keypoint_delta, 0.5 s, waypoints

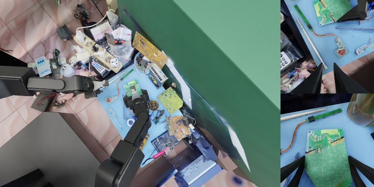R -33 919 150, -22 73 64, 94 -1 34, 88. L -205 835 158, 37 93 6, 13 1 -99, 22. Camera 933, 0 99 16, 100 0 0

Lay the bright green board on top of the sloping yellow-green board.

R492463491538499514462501486 L500500500501500495499500504
